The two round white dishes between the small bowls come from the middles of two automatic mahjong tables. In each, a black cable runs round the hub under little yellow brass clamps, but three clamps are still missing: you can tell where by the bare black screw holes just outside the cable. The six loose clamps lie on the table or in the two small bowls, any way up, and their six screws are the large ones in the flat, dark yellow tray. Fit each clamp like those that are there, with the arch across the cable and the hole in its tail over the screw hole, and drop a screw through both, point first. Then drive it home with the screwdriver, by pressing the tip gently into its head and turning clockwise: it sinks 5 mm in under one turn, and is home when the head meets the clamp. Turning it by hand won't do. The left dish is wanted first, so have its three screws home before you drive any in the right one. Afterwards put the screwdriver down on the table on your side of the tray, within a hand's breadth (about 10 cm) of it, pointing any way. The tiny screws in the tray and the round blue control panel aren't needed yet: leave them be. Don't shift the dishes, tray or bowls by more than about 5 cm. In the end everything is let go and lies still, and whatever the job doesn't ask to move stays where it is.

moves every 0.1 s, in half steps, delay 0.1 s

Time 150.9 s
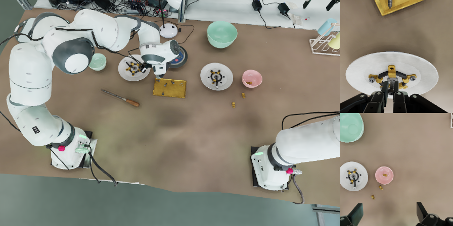C567 R649638423499600498599500488088e636591309 L458744431444579527457500410012e418617358

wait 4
L501504498
L500510500
L502514501
L502520501
L502526501499500497490
L504530501
L504528501
L505524504
L505520504
L504516506
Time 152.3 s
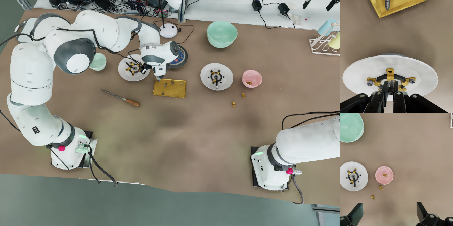C567 R649638423499600498599500488088e636591309 L457746430444578526457499410012e418618358

L506514507
L507514505
L505514504
L503510503
L502506501
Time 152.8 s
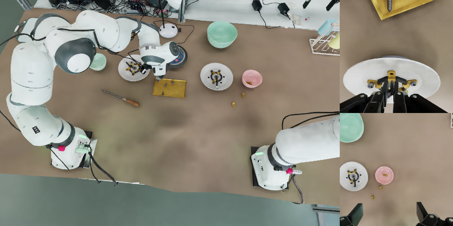C567 R649638423499600498599500488088e636591309 L458748431445579526457500410012e418618359

hold
hold
L503496499
hold
hold
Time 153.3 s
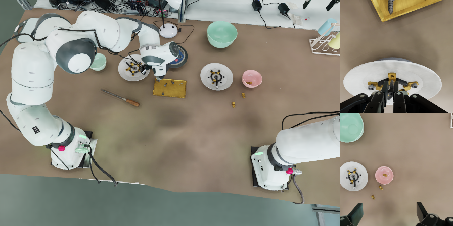C567 R649638423499600498599500488088e636591309 L458748431445579526457500410012e418619359

hold
hold
L498502499
L498506499
L498506499
L498504499
L498504499
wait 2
L500506500
L500508500
L500506500
L502504501
hold
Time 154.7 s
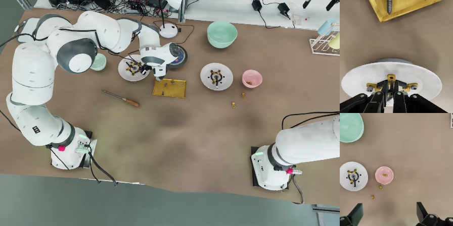C567 R649638423499600498599500488088e636591309 L458749431445579526457500410012e419619360

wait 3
L502504501
L502508501
L500508500
L500506500
hold
hold
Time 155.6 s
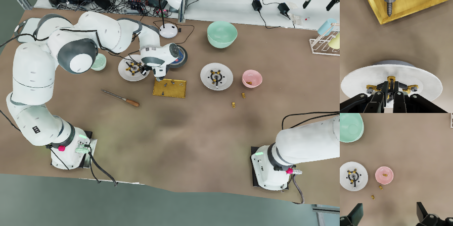C567 R649638423499600498599500488088e636591309 L458750431445579526457500410012e419620360

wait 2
L500504500
L500506500
L500510500
L500510500
L499508502
L499506502
hold
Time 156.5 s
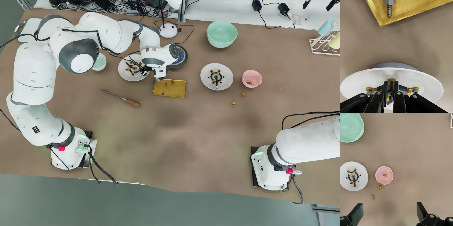C567 R649638423499600498599500488088e636591309 L458752431445579526457500410012e419620360

hold
hold
L500500500500500500514
L500498500500500500510
L500498500500500500510
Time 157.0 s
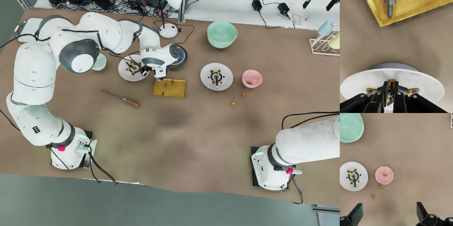C567 R649638423499600498599500488088e636591309 L458752431445579526457500410016e419620360

hold
L500492500
L500484500
L499468497
L497452497
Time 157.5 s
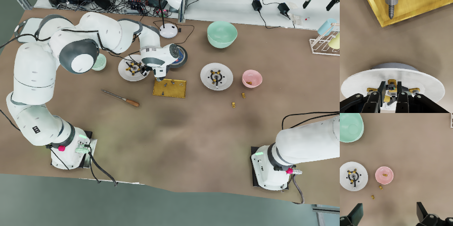C567 R649638423499600498599500488088e636591309 L458752431445579526457500410022e419620360

L495454496
L490458492
L487466489
L486474486
L484478485
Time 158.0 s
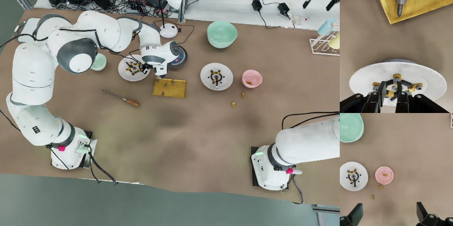C567 R649638423499600498599500488088e636591309 L460748433446580528457502410022e419619360

L485478484
L489480485
L490484486
L494492489
L495498492
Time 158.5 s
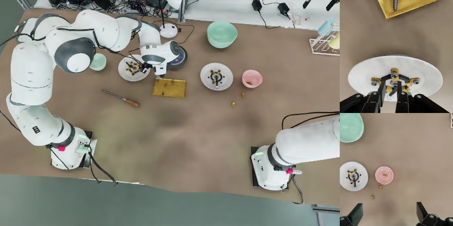C567 R649638423499600498599500488088e636591309 L458746432445579527457501410022e418618359

L498502495
L499504497
L502506501
L503504503
L503504503
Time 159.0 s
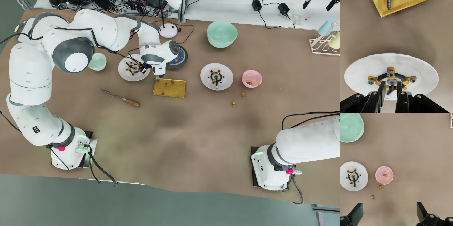C567 R649638423499600498599500488088e636591309 L457745430445579526457500410022e417617358

L503504503
L504504501
L506504502
L506504502
L506504502
L506496500508488495500
L508488501519476490500
L511482500529464485500
L513476499534458485500
L514472497536456484500
L515470495538456485500
